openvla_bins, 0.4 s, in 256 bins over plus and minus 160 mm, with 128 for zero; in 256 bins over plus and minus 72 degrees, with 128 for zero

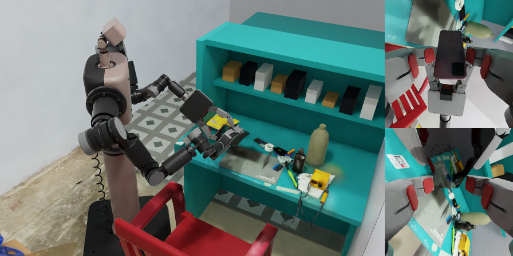R 209 50 1928, 34 -13 93, 59 -74 -32, 64. L 175 24 1925, 75 66 1, 63 -72 -30, 64. Camera 1294, 0 -83 -56

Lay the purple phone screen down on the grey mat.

125 127 131 129 127 129 231 128 128 128 128 128 128 35
